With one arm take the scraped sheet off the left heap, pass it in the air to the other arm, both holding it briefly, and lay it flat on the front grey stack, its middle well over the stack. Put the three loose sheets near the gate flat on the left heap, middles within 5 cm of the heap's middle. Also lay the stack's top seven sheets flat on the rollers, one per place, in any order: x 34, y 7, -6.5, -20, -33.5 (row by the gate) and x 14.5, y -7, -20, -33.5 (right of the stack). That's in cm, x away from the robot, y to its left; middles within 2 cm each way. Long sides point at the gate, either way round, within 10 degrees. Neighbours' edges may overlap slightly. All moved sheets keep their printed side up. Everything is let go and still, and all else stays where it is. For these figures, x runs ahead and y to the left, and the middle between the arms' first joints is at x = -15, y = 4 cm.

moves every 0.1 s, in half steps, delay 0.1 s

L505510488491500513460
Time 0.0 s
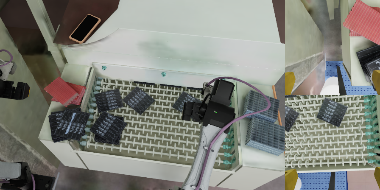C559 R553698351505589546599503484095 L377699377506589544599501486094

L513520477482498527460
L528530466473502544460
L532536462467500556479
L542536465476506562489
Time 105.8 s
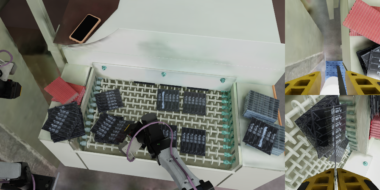C559 R483741354437562547447421531002 L377699377506589544599501485029

hold
hold
hold
R518494533504528502507
R536486568506556502500
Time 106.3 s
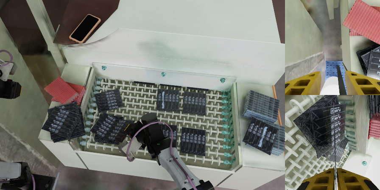C559 R484741355437561549448421532002 L377699377506589544599501485029

R556476601508588507500
R570470618509608511500
R571476614511612509500
R566482600510608507500
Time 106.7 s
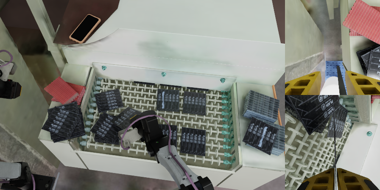C559 R491738368459559570464419547003 L377699377506589544599501485029

R564492588512602503500
R565498580512600501500
R563500584516600501500
R562500590522598501500
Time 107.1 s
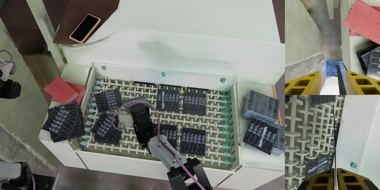C559 R498739381494556582490418556003 L377699377506589544599501485029

R546528591520576499500
R530554586514556497500
R518566567508534496500
R511562553504522496500
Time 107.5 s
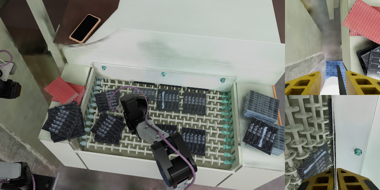C559 R501746396522553582507415553003 L377699377506589544599501485029

R510542535506512498500
R508528526510508499500
R504530506510506497500
R503542490506506498500
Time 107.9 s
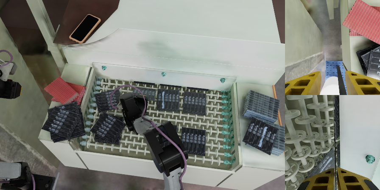C559 R501753402525551582511414551003 L377699377506589544599501485029

R506562474500506494514
R512574465493506490505
R514568465487504487500
R514558465485504485500
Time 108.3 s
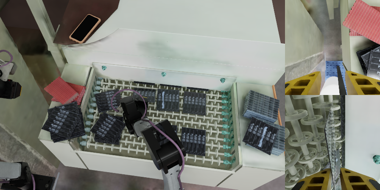C559 R502759400525552582511415551008 L377699377506589544599501485029

R517538459485506485517
R523530446481508481517
R515514425475500480509
R506490409471494480500
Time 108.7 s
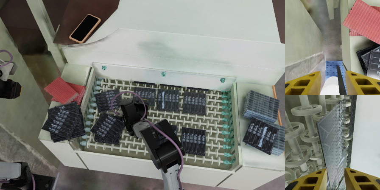C559 R503763396528556578508418556021 L377699377506589544599501485029

R481482419463472482500
R460492436451454485500
R447508447441438484500
R437508454435428482500
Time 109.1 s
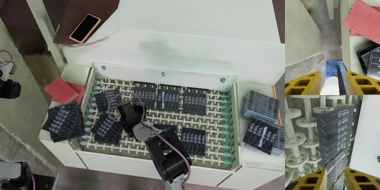C559 R498757389519564574499424565021 L377699377506589544599501485029

R439504454435424484500
R443504454437424486500
R453520451437426486495
R463540448435428482495
